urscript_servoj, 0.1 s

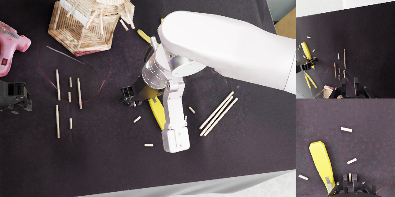R joints 84 18 -113 -75 -23 -35 55, 423 -64 10, 1 0 -100, -16 99 0, 11. L joints -87 61 110 -93 37 -50 -16, 386 176 89, 0 -57 -82, 0 82 -57, 18. Camera 159 184 709, 34 -35 -87, -13 -94 32
servoj([1.4646, 0.3216, -1.9767, -1.3111, -0.4015, -0.6092, 0.9600]) # right
rq_move(215) # right
servoj([-1.5213, 1.0570, 1.9271, -1.6178, 0.6516, -0.8711, -0.2852]) # left
rq_move(192) # left

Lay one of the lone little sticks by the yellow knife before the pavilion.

servoj([1.4590, 0.3143, -1.9796, -1.3005, -0.4030, -0.6094, 0.9613]) # right
rq_move(251) # right
rq_move(189) # left
